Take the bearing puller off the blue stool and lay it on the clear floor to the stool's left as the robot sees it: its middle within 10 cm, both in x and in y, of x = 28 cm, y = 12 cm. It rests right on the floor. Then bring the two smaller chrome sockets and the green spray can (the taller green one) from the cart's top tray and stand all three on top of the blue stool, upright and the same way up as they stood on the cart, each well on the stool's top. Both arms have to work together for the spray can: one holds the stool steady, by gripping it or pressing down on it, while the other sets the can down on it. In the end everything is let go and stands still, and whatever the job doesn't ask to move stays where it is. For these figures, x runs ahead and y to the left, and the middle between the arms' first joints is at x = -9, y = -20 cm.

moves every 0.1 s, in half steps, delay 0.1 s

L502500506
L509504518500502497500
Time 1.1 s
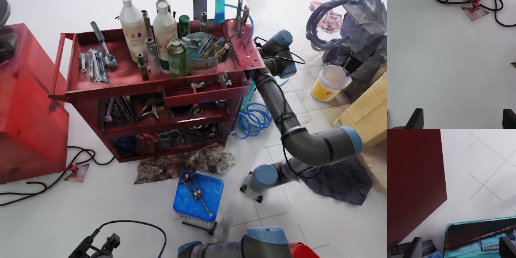C560 R567728471462589526556500583088 L419725255460587529559500581087

L517508540501506492500
L528512561502508486500
L541514579501510482500
L555518594497512480500
L568522604496514478500
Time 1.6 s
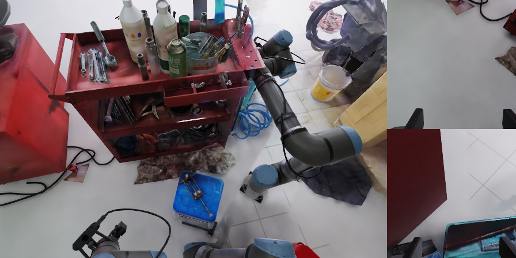C560 R567728471462589526556500583088 L425727267469590531563494578087

L582524611493516478500
L596526613490516477500
L611528612486518478500
L623530608483518480500
L635530601480518483500
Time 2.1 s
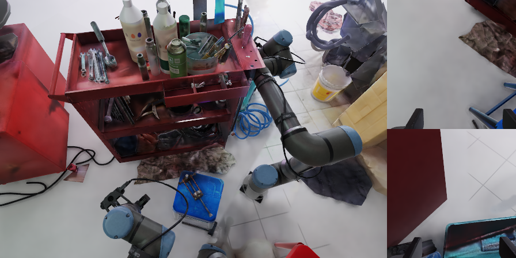C560 R567728471462589526556500583088 L446733293490596527570487570087

L640528591479516486500
L643528578478516491500
L642526564479516496500
L639526553479516498500
L629522539483514500500
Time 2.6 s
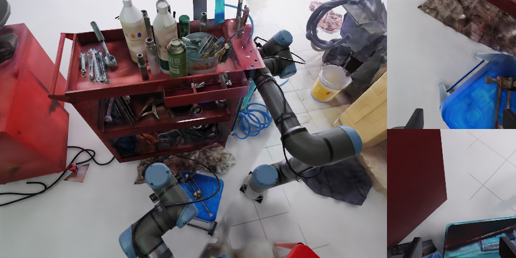C560 R567728471462589526556500583088 L479740311501599511578492562087

L614520530486512501500
L593516518490510503500
L570512513490508503500
L542508506494506502500
L518502504
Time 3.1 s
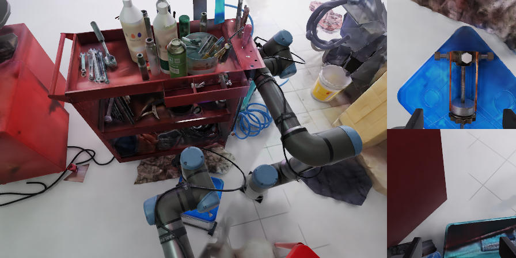C560 R567728471462589526556500583088 L501744317501600501583499555087

L503500500
hold
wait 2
L502512499500500500491
L503524498500500500491
L504532495500500500491
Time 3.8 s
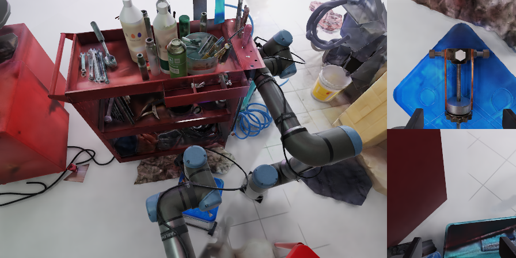C560 R567728471462589526556500583088 L503745317500600500584500554083

L502530496500500500494
L502532496500500500494
L500532497500500500494
L500524497
L500522500
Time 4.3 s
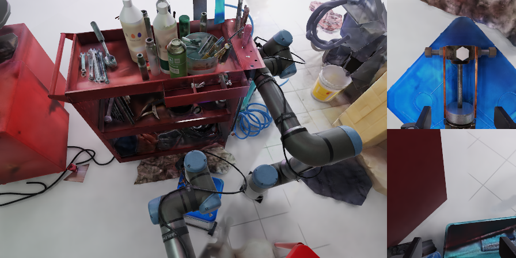C560 R567728471462589526556500583088 L503752316501600500584500554072

L500526500
L500532500
L500524500
L500524500
L500528500
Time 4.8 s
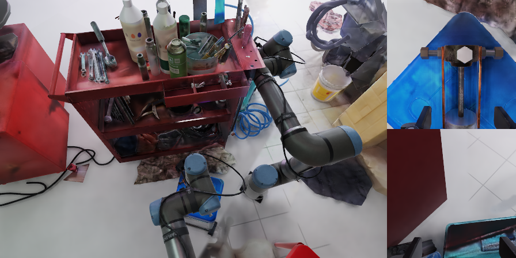C560 R567728471462589526556500583088 L503758316500600500584500554072

L500534500
L500524500
L500512500500500500460
L500502500500500500460
L500500500500500500460
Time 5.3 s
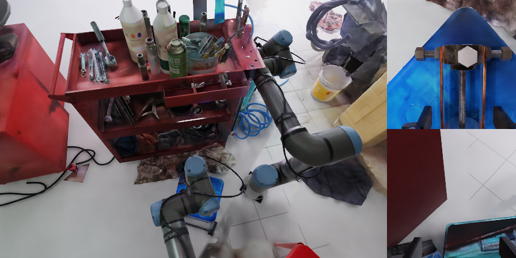C560 R567728471462589526556500583088 L503763316500600500584500554063

L500500500500500500460
L500500500500500500460
L500500500500500500460
L500500500500500500460
hold
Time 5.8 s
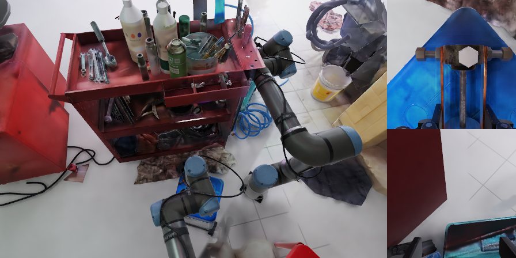C560 R567728471462589526556500583088 L503763316500600500584500554047

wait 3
L496478498
L492454496
L465428486501504502490
L440422477501508502490
L418420466502510503490
L415422466504508502490
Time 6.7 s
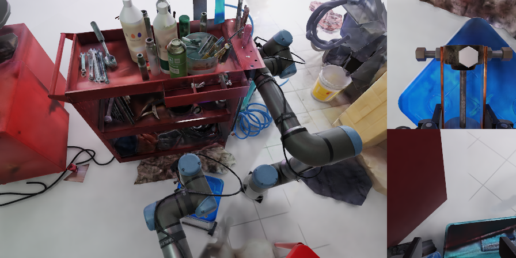C560 R567728471462589526556500583088 L496751313500600500586500552047

L422430468504508502490
L433438473503506500490
L464466485
L485484494
hold
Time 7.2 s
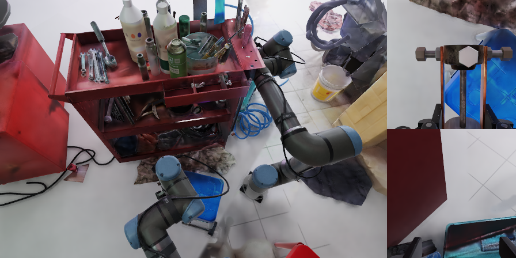C560 R567728471462589526556500583088 L482738307500600502588500548047

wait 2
L490508503
L462534506500492500490
L422572508500484500490
L384610504497474500490
L356642490497466500490
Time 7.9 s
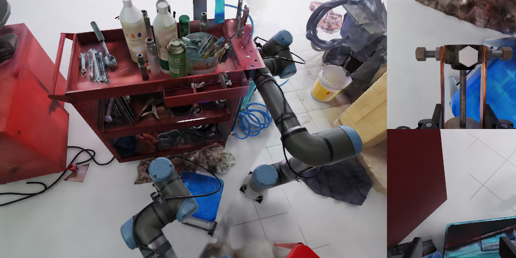C560 R567728471462589526556500583088 L473746308499600502585500553047

L338668466497460500490
L336684437500456500490
L347690412500456500490
L368688389499456498490
L394678374499456498490
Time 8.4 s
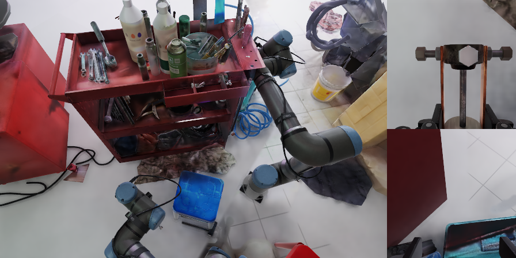C560 R567728471462589526556500583088 L438786296499600501563500577047

L422660368499458498490
L450638375499462498490
L473612393499468498490
L488582417500476500490
L496548448500486500490
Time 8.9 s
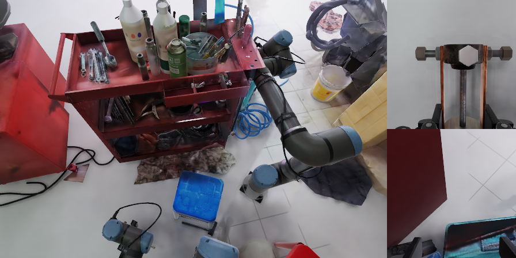C560 R567728471462589526556500583088 L423818269500600500537500593047

L499522476500494500490
L501506494
hold
hold
hold
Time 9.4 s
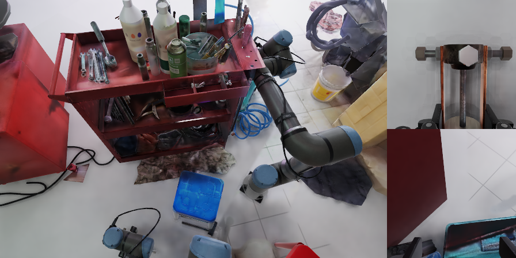C560 R567728471462589526556500583088 L423823265500600500533500594047

L500504500
L500504500
L500506500
L502506499
L502506499
L500506500
L500506500
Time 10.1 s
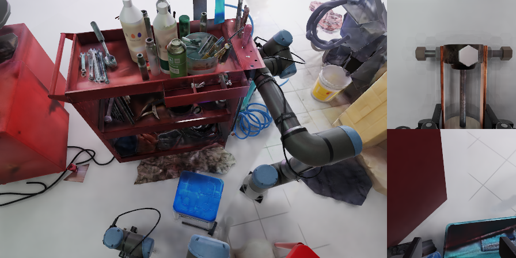C560 R567728471462589526556500583088 L423824264500600500533500594047

L500506500
L502506499
L500506500
L502506499
L500506500
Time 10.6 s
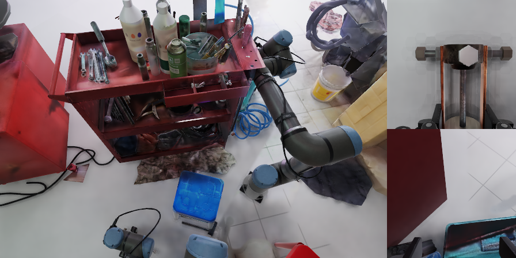C560 R567728471462589526556500583088 L423825265500600500533500594047

L500506500
L500506500
L502506499
L502506499
L500500500
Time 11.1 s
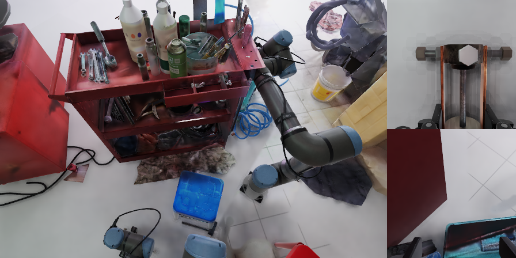C560 R567728471462589526556500583088 L423826265500600500533500594047

L500500500
L504496499
L502496499
L502498499500500500523
L500500500500500500523
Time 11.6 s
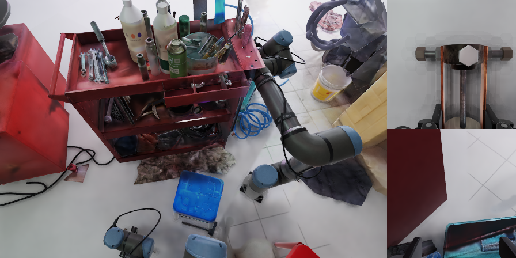C560 R567728471462589526556500583088 L423825264500600500533500594047

L500500500500500500523
L500500500500500500516
hold
hold
hold
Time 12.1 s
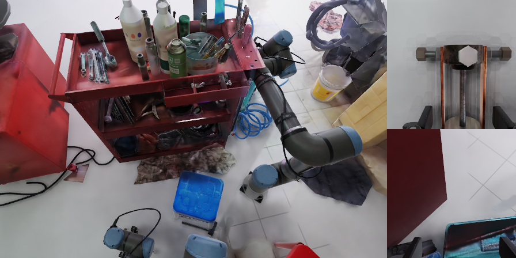C560 R567728471462589526556500583088 L423825264500600500533500594070

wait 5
L500472500
L500444500
L513408508510506503500
L529394516516510505500
L550386523528518507500
L559390526530520507500
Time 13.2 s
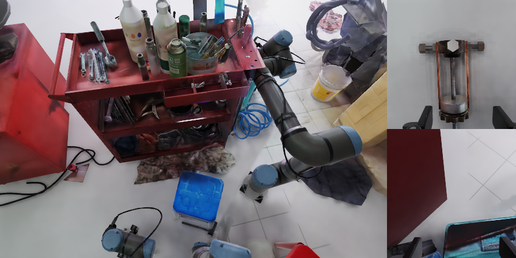C560 R567728471462589526556500583088 L427809266499600507537494593070

L561390512535524507483
L556386498533526508483
L548384481533528508465
L546382478532528509480
L545384474532528509462
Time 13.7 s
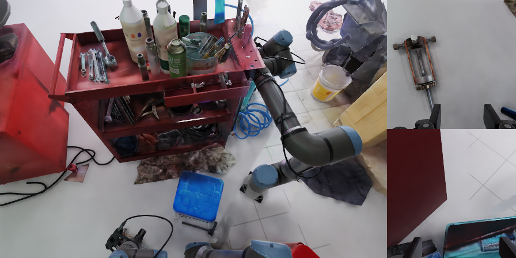C560 R567728471462589526556500583088 L440783267498594533556474579043

L546382475532528509478
L540394477529526509468
L537406480525522506484
L520448487515512504487
L508478494507504502500
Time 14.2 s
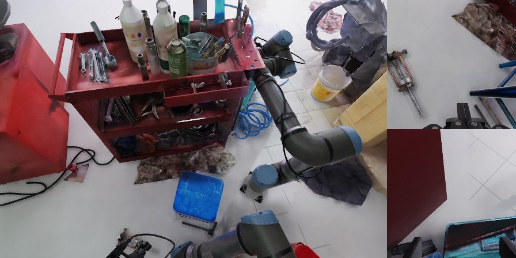C560 R567728471462589526556500583088 L450759261501584554571461559000

hold
hold
L503502510501508502500
L513504538506528511500
L532508576513556520500
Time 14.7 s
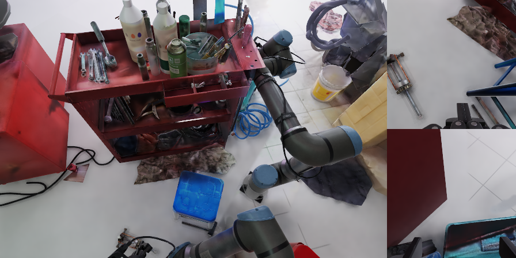C560 R567728471462589526556500583088 L451758262502583556574462555000

L557510610520580530500
L582512626526594535500
L604512630531600539500
L618510622535596537500
L621508602534588532500
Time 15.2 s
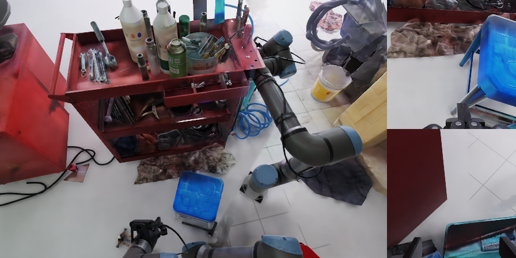C560 R567728471462589526556500583088 L467760288522575563598481489000

L606506576528570524500
L573504545518546514500
L533502521509518506500
L506500505
L500500500
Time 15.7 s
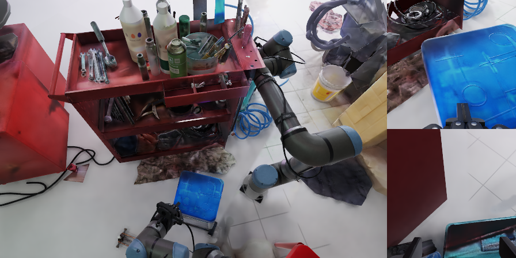C560 R567728471462589526556500583088 L485761301538568563586499449000

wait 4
L500502500
L500504500
L500506500
L500506500
L500506500
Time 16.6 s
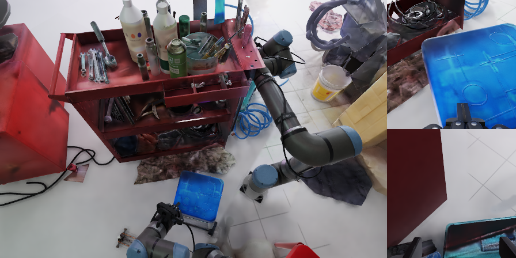C560 R567728471462589526556500583088 L485761301537568563586500449000

L500506500
L500506500
L500506500
L500506500
hold
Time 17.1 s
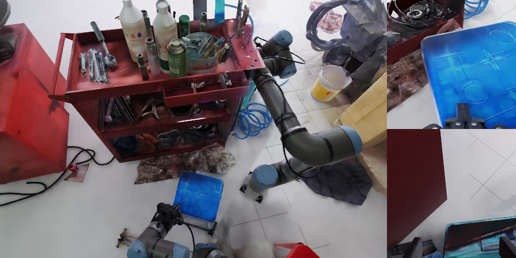C560 R567728471462589526556500583088 L485763301537568563586500449000

L500504500
L500504500
L500504500
L498504501
L498504501
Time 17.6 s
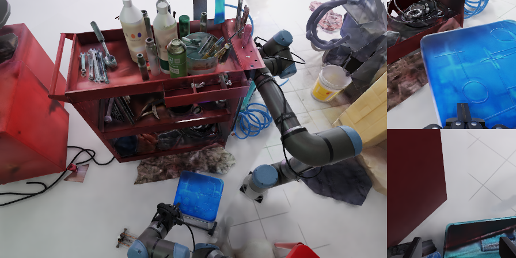C560 R567728471462589526556500583088 L485764301537568563586500449000

L500504500
L502504499
L500506500
L500506500
L500506500
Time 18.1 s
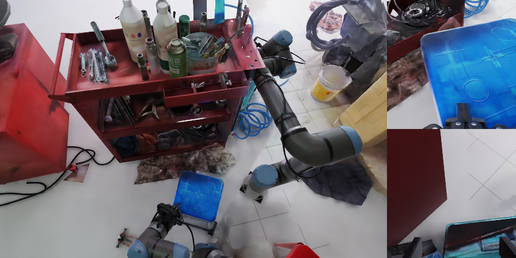C560 R567728471462589526556500583088 L484765301537568563586500449000

L500500500
hold
L500498500
hold
L502500499
